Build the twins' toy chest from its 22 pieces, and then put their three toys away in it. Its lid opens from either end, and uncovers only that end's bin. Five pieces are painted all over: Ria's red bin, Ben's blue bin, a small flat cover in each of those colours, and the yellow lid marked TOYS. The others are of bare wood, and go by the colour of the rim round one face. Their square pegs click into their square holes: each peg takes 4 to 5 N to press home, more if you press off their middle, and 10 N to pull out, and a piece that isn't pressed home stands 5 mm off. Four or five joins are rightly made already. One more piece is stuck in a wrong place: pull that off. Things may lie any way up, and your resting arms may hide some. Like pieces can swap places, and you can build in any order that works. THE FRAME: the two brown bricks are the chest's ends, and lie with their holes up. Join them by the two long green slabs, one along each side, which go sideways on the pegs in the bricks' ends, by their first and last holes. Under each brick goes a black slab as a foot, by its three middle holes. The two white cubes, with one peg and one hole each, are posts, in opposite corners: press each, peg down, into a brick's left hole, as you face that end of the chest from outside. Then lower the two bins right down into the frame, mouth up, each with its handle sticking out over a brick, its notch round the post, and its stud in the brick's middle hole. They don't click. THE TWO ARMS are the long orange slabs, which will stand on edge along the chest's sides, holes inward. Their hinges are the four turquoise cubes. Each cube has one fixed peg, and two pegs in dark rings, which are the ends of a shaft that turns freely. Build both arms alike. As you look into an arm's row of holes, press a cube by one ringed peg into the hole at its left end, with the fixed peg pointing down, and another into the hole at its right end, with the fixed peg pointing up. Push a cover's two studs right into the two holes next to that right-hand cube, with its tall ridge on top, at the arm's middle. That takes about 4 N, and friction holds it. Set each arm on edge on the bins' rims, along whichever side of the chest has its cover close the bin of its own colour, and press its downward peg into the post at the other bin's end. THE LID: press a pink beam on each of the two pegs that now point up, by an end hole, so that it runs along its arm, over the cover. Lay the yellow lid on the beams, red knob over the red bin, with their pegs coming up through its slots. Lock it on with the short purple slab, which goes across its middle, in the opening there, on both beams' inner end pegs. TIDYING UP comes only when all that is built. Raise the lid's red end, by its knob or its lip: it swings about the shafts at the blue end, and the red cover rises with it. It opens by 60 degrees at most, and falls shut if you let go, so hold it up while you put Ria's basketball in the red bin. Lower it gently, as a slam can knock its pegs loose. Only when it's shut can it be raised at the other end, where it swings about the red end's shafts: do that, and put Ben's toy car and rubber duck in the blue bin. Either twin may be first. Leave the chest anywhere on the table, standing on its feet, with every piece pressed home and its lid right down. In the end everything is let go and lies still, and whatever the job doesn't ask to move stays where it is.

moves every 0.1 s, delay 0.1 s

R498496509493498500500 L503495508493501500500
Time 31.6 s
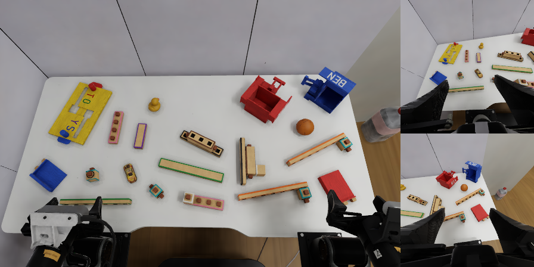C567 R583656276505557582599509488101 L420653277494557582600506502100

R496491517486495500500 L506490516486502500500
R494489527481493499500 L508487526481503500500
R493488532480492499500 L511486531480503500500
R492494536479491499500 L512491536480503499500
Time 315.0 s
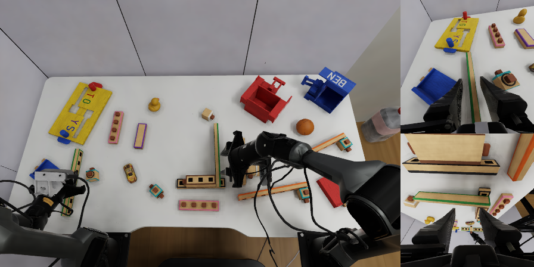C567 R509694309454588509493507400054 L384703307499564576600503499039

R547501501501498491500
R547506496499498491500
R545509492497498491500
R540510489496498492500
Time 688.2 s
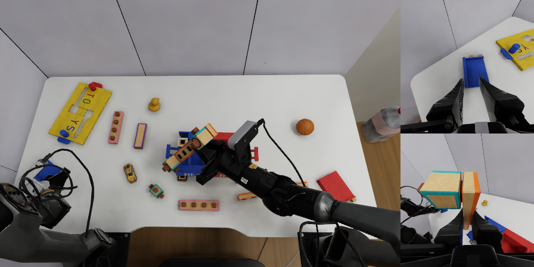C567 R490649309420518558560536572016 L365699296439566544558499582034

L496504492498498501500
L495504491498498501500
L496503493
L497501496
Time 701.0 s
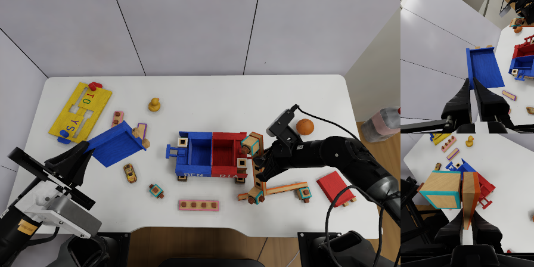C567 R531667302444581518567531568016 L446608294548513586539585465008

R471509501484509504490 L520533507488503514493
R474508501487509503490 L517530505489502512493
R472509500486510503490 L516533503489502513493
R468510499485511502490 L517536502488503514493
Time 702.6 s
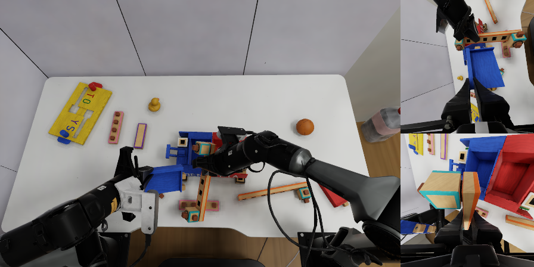C567 R497678295446584498584554511016 L465649292536574557492564423008

R497500499 L500526490492502510493
R498500499 L499523491493502509493
L498517493495501507493
L498515494496501506493
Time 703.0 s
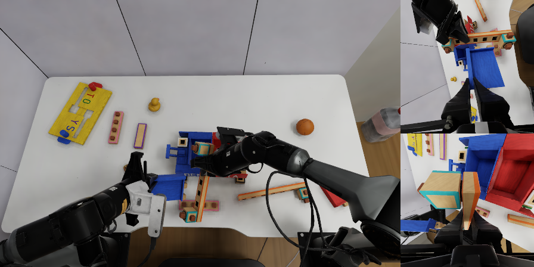C567 R496678295446584499584553509016 L467656289531580550486556419008

L498514495497501505493
L499514496497500505493
L499514496497500505493
L500514496496500505493
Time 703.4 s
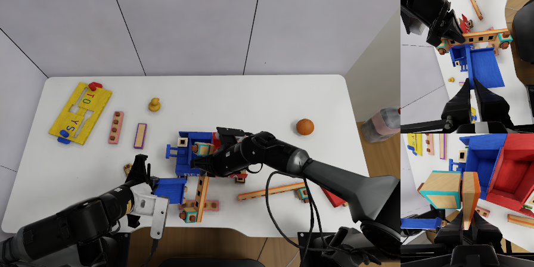C567 R496678295447585499584553509016 L467659288529583548483554418008

L500513496496500504493
L499510497497500503493
L498507498
L498505499
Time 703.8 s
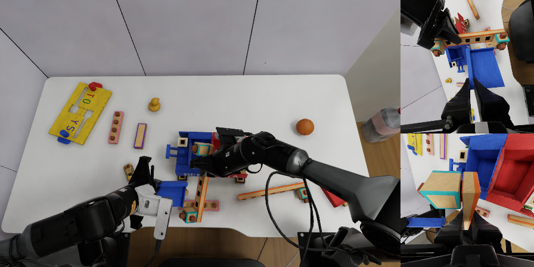C567 R496678295447585499584553510016 L468661287527585545482551416008

L498505500
L498505500
L498505500
L498505500
L498504500
L498503499
L499502499
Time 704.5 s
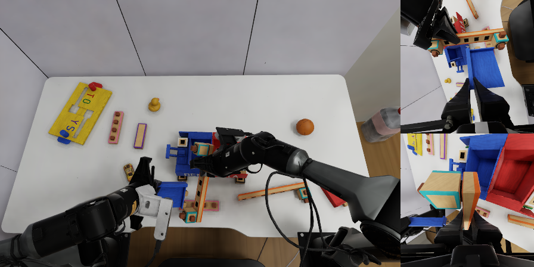C567 R496679295447585499584553510016 L468662286526585545481550416008

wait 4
L498504500
L498507499500500501493
L504509500
L510509501
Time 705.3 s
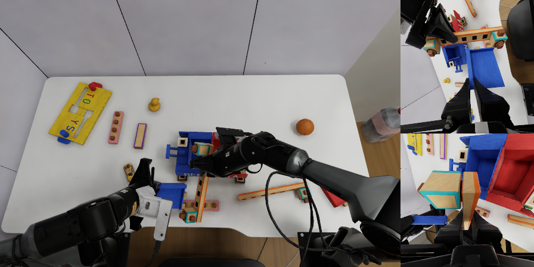C567 R496679295447585499584553510016 L467664286525586544480549415008

L511506502
L510504502
L509503502
L509503502
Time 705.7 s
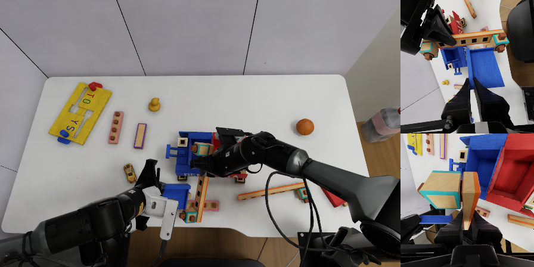C567 R496679295447585499584553510016 L470666286525586544481549415008

L509503502
L508503502
L508502501
L507502501
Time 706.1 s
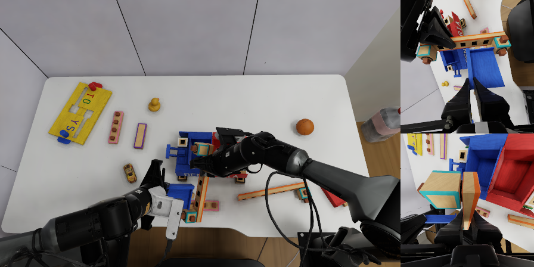C567 R496679295447585499584553510016 L472668286524587543480548415008

L507502502
L505501502
L503499501
L502499501
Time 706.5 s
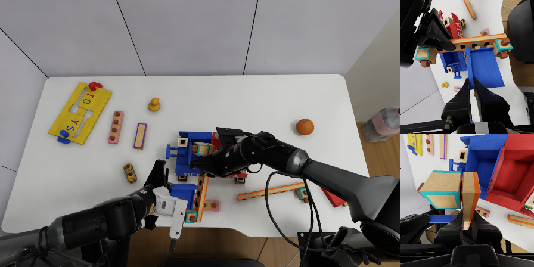C567 R496679295447585499584553510016 L474669287524587543480548415008

L502499501
L501499501
L501498501
L501498501
L501498501
L501498501
L501498501
L501499501
hold
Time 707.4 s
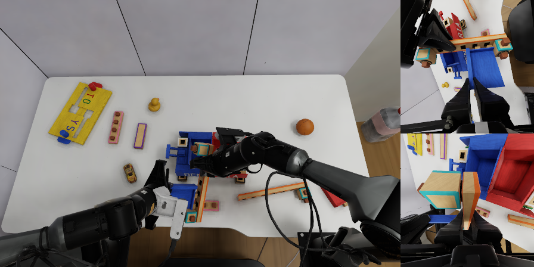C567 R496679295447585499584553510016 L474669287524587544480548415008

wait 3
L496499500
L491499500
L490499500
L494496502
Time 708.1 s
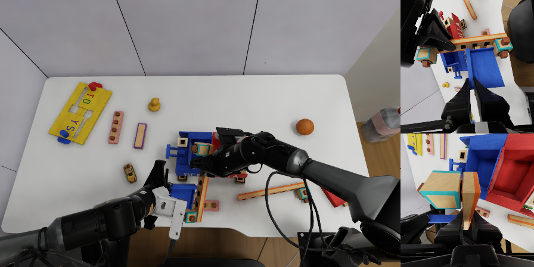C567 R496679295447585499584553510016 L473669287524586544479549415008

L498494504
L500495502
L502496498
L503499498
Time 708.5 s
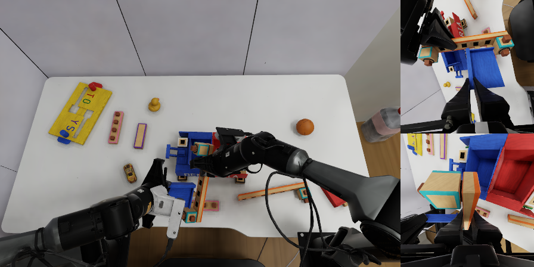C567 R496679295447585499584553510016 L473668288525586545479550416008

L503500499
hold
L501498500
L501498500
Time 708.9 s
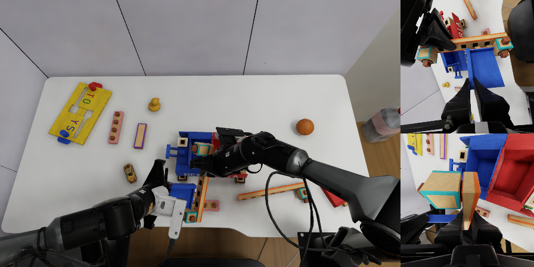C567 R496679295447585499584553510016 L473669287524586544479549415008

L501497500
L501497501
L500498501
L500498501
L500498501
L500498501
L500498501
L500498501
hold
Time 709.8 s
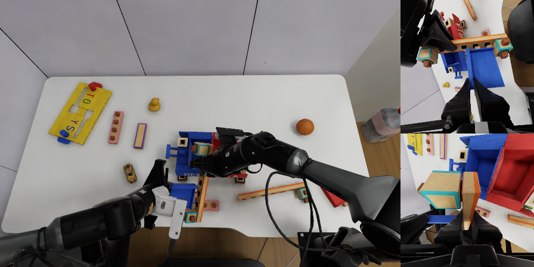C567 R496679295447585499584553510016 L474669287525586544480549415008

hold
hold
hold
hold
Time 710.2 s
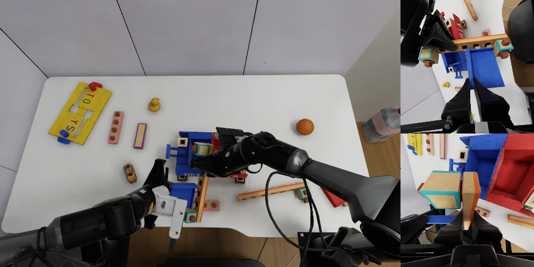C567 R496679295447585499584553510016 L474668287525586544480549415008

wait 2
L500500501499501498493
L500500502
L502500501
L505500498500501497493
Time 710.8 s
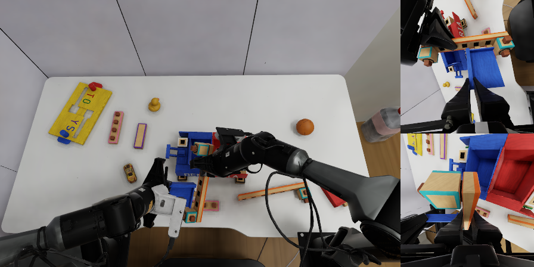C567 R496679295447585499584553510016 L473669288524587544479549415008

L504500498
L503500499
L503501499
L502501499
